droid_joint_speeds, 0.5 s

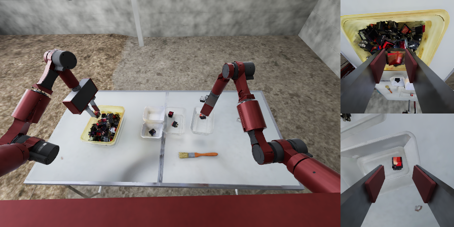R joints 148 -97 -93 -52 4 100 -52, 639 -184 86, 15 12 -98, 86 -50 8, 46. L joints -132 -82 114 -77 -35 114 -107, 603 375 138, -9 -17 -98, 98 -19 -6, 30. Torso joints 547. Base. Head 0 50. Camera 95 -3 748, 62 1 -78, -2 -100 -2

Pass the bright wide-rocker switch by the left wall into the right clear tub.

[0.00, 0.00, 0.00, 0.00, 0.00, 0.00, 0.00, 0.49, -0.02, -0.13, -0.24, -0.22, -0.46, 0.31, 0.03, 0.80, 0.000, 0.000, 0.000, 0.000, 0.00, 0.00]
